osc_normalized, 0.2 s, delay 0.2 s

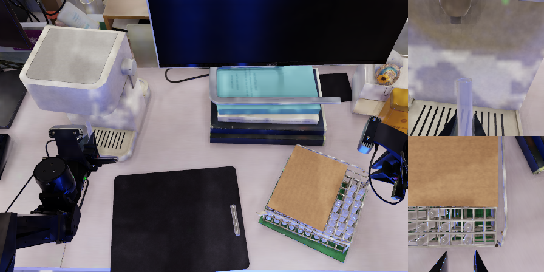R 378 -306 161, 17 41 -90, 91 -42 -2, 19. L 493 304 107, 97 -5 -22, -4 -100 7, 10. Camera 3 -1 866, 54 4 -84, 2 -100 -4

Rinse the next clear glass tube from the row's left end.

[0.000, 0.000, 0.000, 0.000, 0.000, 0.000, 0.58, 0.052, 0.009, 0.002, 0.012, -0.126, -0.010, 0.90]
